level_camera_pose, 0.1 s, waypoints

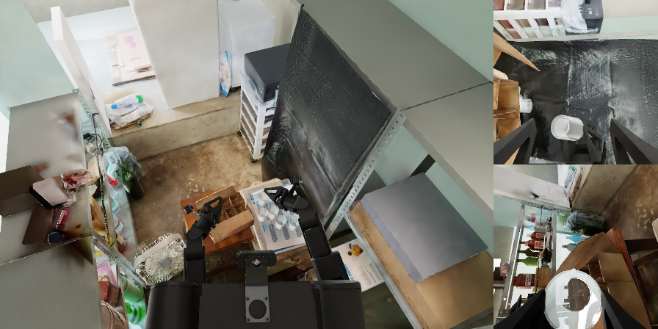R 109 1125 598, -78 31 54, 40 92 4, 48. L -94 1118 547, 50 1 86, 4 -100 -1, 66. Camera 1289, 1 84 55, 100 -2 0
R527781399422531554540592504048 L477780387550501586504400499066

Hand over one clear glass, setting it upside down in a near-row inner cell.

R519782396418523553528596502037 L480781386550501587501400501066
